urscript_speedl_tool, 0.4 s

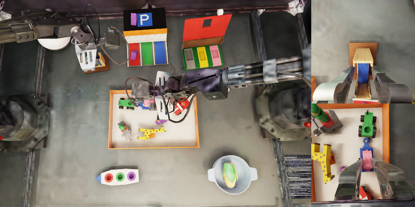R -29 676 156, -49 87 -2, -4 0 100, 20. L -243 684 319, 0 100 0, -17 0 99, 33. Camera 725, -2 98 22, 100 2 0

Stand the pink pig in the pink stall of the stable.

speedl(in_tool([0.007, -0.004, -0.026, -0.03, 0.00, 0.02]), a=5) # right
rq_move(224) # right
speedl(in_tool([0.000, 0.000, 0.000, 0.00, 0.00, 0.00]), a=5) # left
rq_move(121) # left
